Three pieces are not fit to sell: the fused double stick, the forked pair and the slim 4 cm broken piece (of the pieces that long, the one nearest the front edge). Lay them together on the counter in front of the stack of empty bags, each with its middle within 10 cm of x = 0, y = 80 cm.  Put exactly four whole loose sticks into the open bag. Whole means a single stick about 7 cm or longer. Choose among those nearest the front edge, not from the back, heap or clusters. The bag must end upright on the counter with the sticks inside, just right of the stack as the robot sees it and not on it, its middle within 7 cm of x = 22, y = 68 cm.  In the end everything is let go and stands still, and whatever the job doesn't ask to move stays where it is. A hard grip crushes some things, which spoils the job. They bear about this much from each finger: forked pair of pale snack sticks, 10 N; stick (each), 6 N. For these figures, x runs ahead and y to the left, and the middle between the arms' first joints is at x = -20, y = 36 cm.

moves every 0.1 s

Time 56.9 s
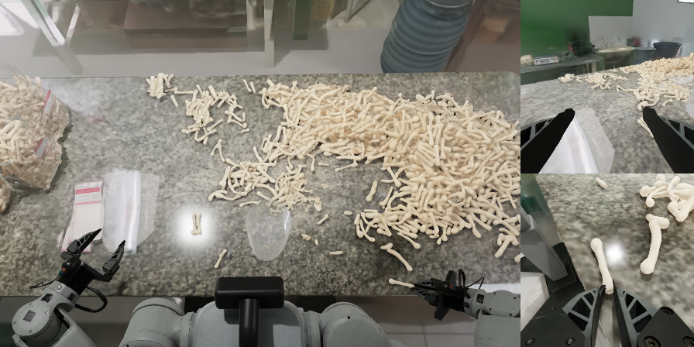C564 R611799294438571534548500588013e602717220 L392744319538526589592502460083e421757212

R500474500500505500500
R491468503500509499500
R482468507499511499500
R468468511499504499500e481504476
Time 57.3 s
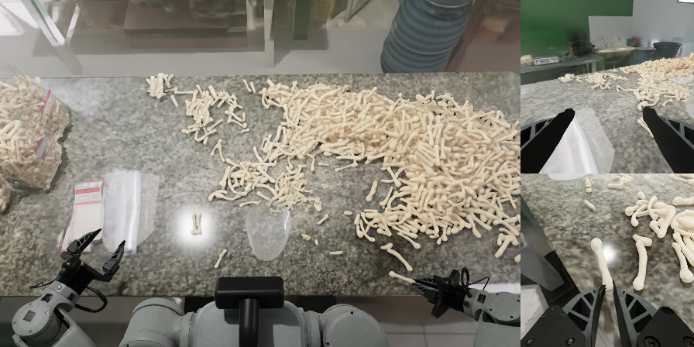C564 R606787296444572541559501580013e596715211 L392744319538526589592502460083e421757212

R457468515499496498500e486509485
R453466521501495498500
R453467519500496498500
R454469517499497498500
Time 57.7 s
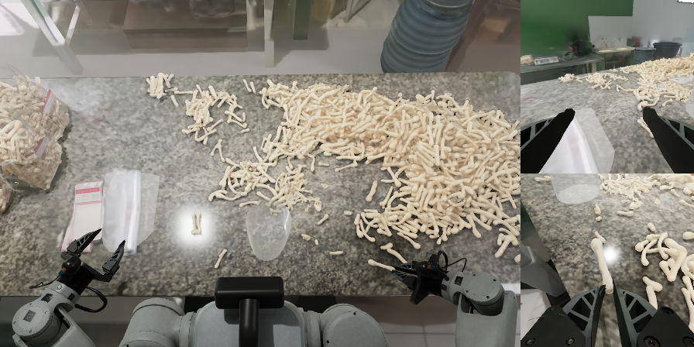C564 R587774303444574537556501583013e593716207 L392744319538526589592502460083e421757212

R454469517500498498500e496512499
R454469516500497497500e499517504
R453466519501496498500
R453467518500494498500
